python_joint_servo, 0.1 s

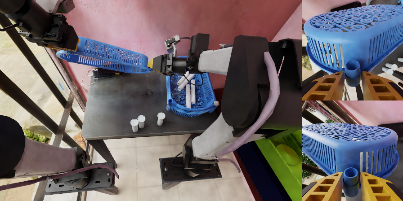R joints -8 87 49 -10 -72 3, 340 -68 153, 33 92 -22, 56 -38 -73, 22. L joints 7 79 100 -86 14 19, 279 177 272, 43 -19 -88, -28 -96 7, 22. Camera -88 -10 494, 60 -9 -80, -9 -99 5
right.servo_j([-0.133, 1.515, 0.857, -0.167, -1.248, 0.055])
right.gripper.move(0.022)
left.servo_j([0.118, 1.381, 1.745, -1.508, 0.251, 0.339])
left.gripper.move(0.022)

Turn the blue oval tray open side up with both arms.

right.servo_j([-0.143, 1.595, 0.964, -0.344, -1.262, 0.094])
right.gripper.move(0.000)
left.servo_j([0.081, 1.477, 1.844, -1.451, 0.259, 0.233])
left.gripper.move(0.017)
